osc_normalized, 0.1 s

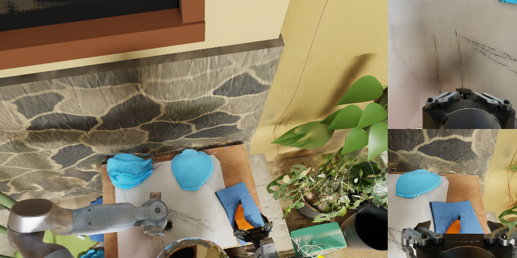R 295 -222 108, 80 10 -59, 13 -99 1, 103. L 282 113 45, 0 -1 -100, -7 -100 0, 1. Camera 22 -5 1384, 47 -3 -88, -9 -100 -1

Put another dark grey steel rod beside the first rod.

[0.000, 0.000, 0.000, 0.000, 0.000, 0.000, -1.00, -0.003, 0.066, -0.009, 0.000, -0.007, 0.014, 1.00]
